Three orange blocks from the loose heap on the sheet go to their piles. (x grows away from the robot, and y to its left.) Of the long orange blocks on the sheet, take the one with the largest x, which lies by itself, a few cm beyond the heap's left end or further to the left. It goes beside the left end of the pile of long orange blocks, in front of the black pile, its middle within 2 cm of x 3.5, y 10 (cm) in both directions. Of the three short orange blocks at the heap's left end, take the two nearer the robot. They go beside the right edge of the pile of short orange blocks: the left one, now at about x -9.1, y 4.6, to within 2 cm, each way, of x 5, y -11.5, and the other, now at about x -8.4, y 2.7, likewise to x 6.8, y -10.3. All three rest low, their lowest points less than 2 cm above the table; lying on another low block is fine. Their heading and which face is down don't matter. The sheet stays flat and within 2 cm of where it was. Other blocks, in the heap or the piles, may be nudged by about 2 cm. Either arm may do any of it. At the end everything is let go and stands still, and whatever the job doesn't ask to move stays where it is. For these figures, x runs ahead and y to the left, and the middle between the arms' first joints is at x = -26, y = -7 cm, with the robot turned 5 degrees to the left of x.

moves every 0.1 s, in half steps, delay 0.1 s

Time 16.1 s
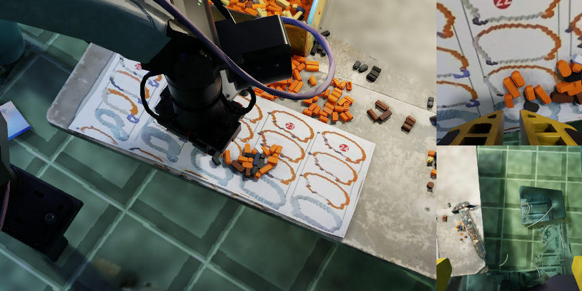C566 R611605306523587543588500453095 L498673334507600501585495447012

L504496500
L503496501
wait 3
L499508498499496503500
L496514497498494505500
L496520497497492508500
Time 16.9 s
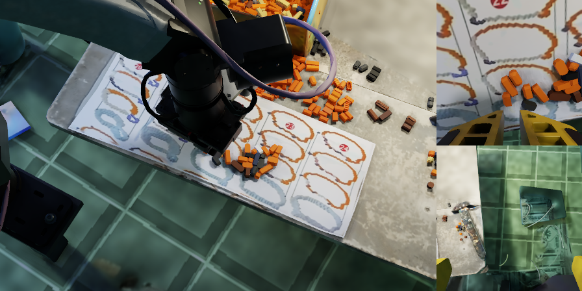C566 R611605306523587543588500453095 L498673334507600501585495447012

L495522498497490508500
L496518497499490507500
L497518499499490507500
L497520499499492507500
L496518502499494507500
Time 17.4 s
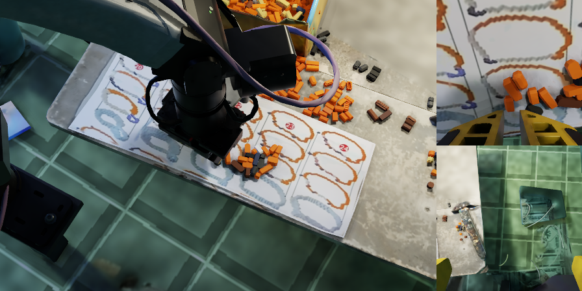C566 R611605306523587543588500453095 L498676333501600500586499449012

L498512501500494504500
L501506502501494502500
hold
L499504503
L499504503
